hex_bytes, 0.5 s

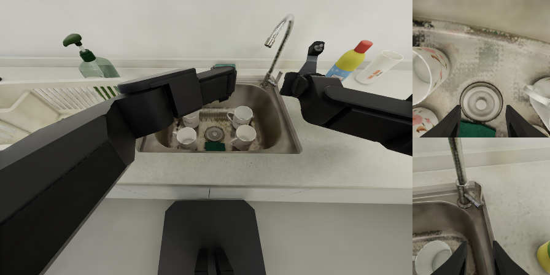R 298 304 403, 18 52 84, 98 -3 -19, 24. L 41 452 470, -9 96 27, 98 3 19, 43. Base. Camera 413, 0 86 51, 100 0 0

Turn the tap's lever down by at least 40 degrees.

9E374DA4576E7A56DBFCB9286AF5738F292D79F905800800800
